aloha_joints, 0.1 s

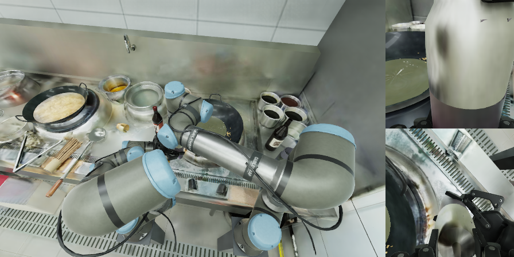R joints -29 -94 -93 -82 89 197, 371 113 342, 0 0 -100, -70 72 0, 42. L joints -54 -79 -146 -82 27 131, 378 99 219, 29 -89 -34, -95 -31 0, 54. Camera -109 11 1011, 63 4 -77, 9 -100 2
[-0.935, -1.379, -2.557, -1.436, 0.477, 2.293, 0.62, -0.503, -1.648, -1.628, -1.423, 1.554, 3.439, 0.48]

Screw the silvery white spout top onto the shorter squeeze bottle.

[-0.935, -1.379, -2.557, -1.436, 0.476, 2.293, 0.17, -0.502, -1.648, -1.623, -1.424, 1.555, 3.440, 0.02]
